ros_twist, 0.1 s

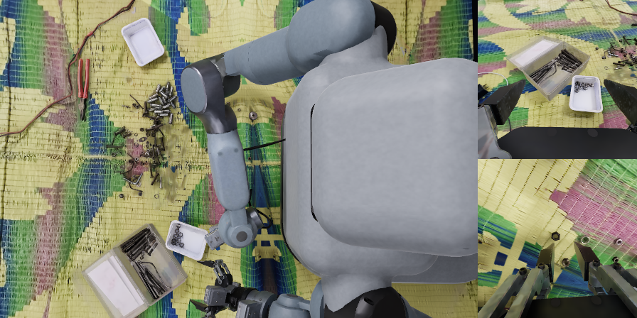R 177 132 40, 0 0 -100, 51 -86 0, 29. L 292 282 223, 79 -14 -59, -18 -98 -1, 101. Camera 174 20 1358, 0 -6 -100, -100 0 0

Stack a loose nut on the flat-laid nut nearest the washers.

right_twist: {linear: {x: -0.009, y: 0.020, z: -0.022}, angular: {x: -0.02, y: 0.04, z: -0.16}}
right_gripper: {position: 0.029}
left_twist: {linear: {x: 0.000, y: 0.000, z: 0.000}, angular: {x: 0.00, y: 0.00, z: 0.00}}
left_gripper: {position: 0.101}
